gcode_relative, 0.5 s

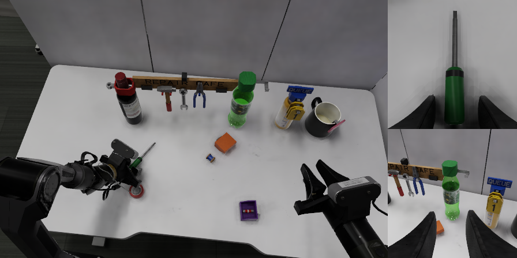R 237 -221 348, 89 37 -28, 37 -93 -5, 26. L 311 225 15, 48 -28 -83, -49 -87 1, 40. Camera -4 -7 938, 46 5 -89, 12 -99 0

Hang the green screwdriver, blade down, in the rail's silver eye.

T1 G91 G1 X0.0 Y0.0 Z0.0 A0.0 B0.0 C0.0 S26.4
T2 G91 G1 X2.2 Y-1.2 Z-2.6 A0.0 B-0.2 C-0.1 S40.9
